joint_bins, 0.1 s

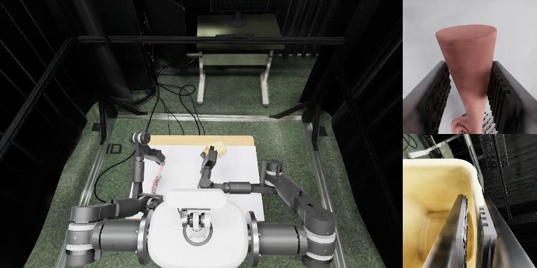R joints -44 97 4 -91 -36 103 13, 535 -46 229, 98 -15 -16, 10 -36 93, 7. L joints -112 -108 94 -99 -8 122 7, 507 264 99, -4 -36 -93, -37 -86 35, 27. Camera -169 -39 1387, 57 4 -82, 3 -100 -3

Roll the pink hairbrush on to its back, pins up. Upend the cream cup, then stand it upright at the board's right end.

134 128 116 131 121 131 114 0 130 133 113 130 98 121 117 0
